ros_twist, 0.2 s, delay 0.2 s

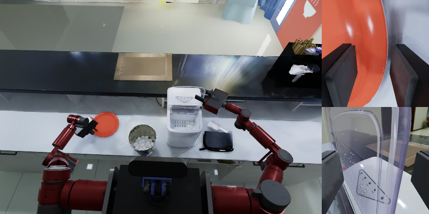R 585 -215 408, 53 85 -7, 84 -53 -9, 58. L 493 528 25, 17 -16 -97, -71 66 -23, 29. Camera -92 -16 1285, 55 3 -84, 4 -100 -1

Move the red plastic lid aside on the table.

right_twist: {linear: {x: 0.001, y: -0.002, z: 0.001}, angular: {x: 0.00, y: 0.00, z: 0.00}}
right_gripper: {position: 0.058}
left_twist: {linear: {x: 0.000, y: 0.000, z: 0.001}, angular: {x: 0.00, y: 0.00, z: 0.00}}
left_gripper: {position: 0.029}
